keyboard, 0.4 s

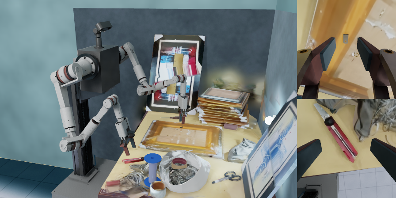R -96 797 1326, 28 96 -10, -35 0 -94, 78. L 235 802 1741, 0 100 -1, 23 -1 -97, 38. Camera 866, 0 34 94, 100 0 0

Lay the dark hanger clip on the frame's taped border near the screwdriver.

L> f21 e1 x10
